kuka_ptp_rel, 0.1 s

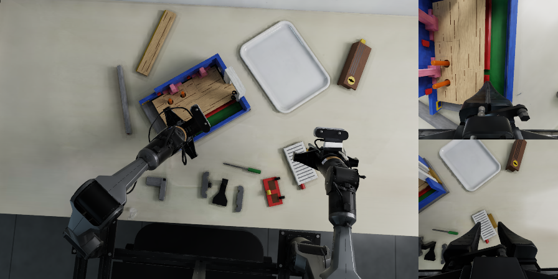R joints -4 74 -47 2 46 -4, 280 -317 157, 40 0 -92, -2 -100 -1, 37. L joints -38 112 -65 8 32 11, 335 61 40, 31 -11 -94, -81 -56 -20, 0. Camera 127 -26 1315, 14 1 -99, 7 -100 0

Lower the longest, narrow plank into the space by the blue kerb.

R: GRIP(37.8)
L: PTP_REL {A1 -0.01, A2 -1.03, A3 -0.95, A4 -0.43, A5 1.93, A6 0.25}
